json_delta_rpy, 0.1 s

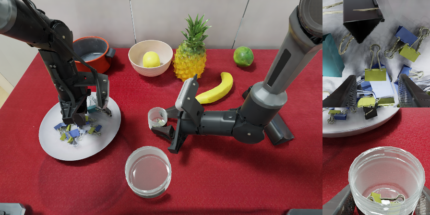R 265 -8 26, 30 85 -44, 94 -34 -1, 51. L 270 204 42, -16 3 -99, -97 -21 15, 36. Camera -2 -22 458, 59 2 -81, 2 -100 -1

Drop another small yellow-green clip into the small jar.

{"right": {"grip": 0.47}, "left": {"grip": 0.37}}
